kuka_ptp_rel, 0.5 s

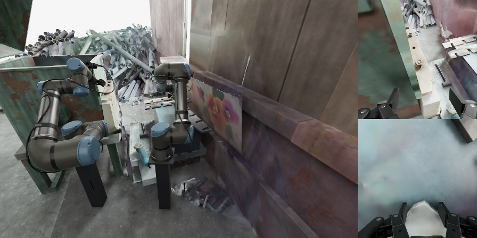R joints -84 -127 -86 -55 86 -64, 705 -361 25, 5 -6 -100, 93 -35 7, 58. L joints -69 -18 -134 -66 83 13, 259 198 406, 80 15 -59, 11 -99 -10, 87. Camera -829 -426 742, 88 3 -48, 4 -100 0

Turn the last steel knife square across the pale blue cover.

R: PTP_REL {A1 -2.34, A2 -0.79, A3 1.71, A4 -0.80, A5 0.23, A6 2.53}
R: GRIP(57.2)
